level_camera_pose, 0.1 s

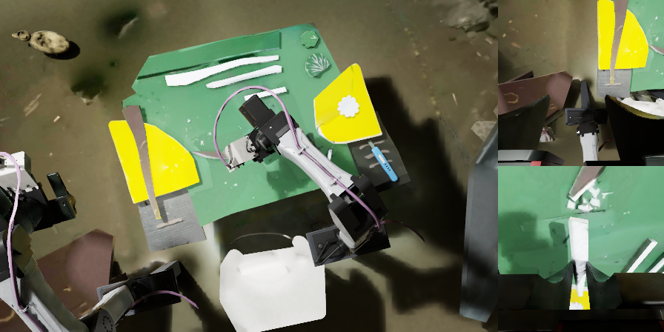R 50 1135 177, -20 98 -5, -49 -6 87, 19. L -434 892 1, -12 88 47, 97 0 25, 86. Camera 1210, -1 100 9, 100 1 0
R512784294480598495451494587019 L391723250488588547597500525086

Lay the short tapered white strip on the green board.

R507784314481598506462487592014 L391723250488588546597500525087
